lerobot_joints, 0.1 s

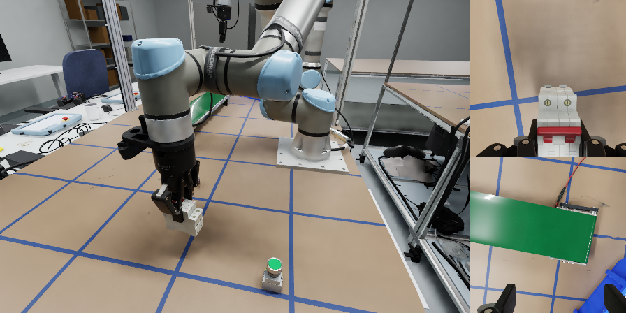R joints 95 -92 87 -92 -92 -2, 495 -203 371, 10 -2 -100, 13 -99 3, 88. L joints -18 -111 -100 -59 91 78, 310 894 116, 0 -1 -100, -12 -99 1, 38. Camera 128 1239 458, 17 -85 -49, -98 -20 0
{"right_j1.pos": 95.3, "right_j2.pos": -91.9, "right_j3.pos": 87.4, "right_j4.pos": -91.7, "right_j5.pos": -91.9, "right_j6.pos": -2.4, "right_grip.pos": 100, "left_j1.pos": -18.3, "left_j2.pos": -110.7, "left_j3.pos": -99.6, "left_j4.pos": -59.4, "left_j5.pos": 90.7, "left_j6.pos": 78.5, "left_grip.pos": 43}

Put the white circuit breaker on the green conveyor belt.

{"right_j1.pos": 95.3, "right_j2.pos": -91.9, "right_j3.pos": 87.4, "right_j4.pos": -91.7, "right_j5.pos": -91.9, "right_j6.pos": -2.4, "right_grip.pos": 100, "left_j1.pos": -18.3, "left_j2.pos": -110.4, "left_j3.pos": -99.4, "left_j4.pos": -59.6, "left_j5.pos": 90.7, "left_j6.pos": 78.5, "left_grip.pos": 0}
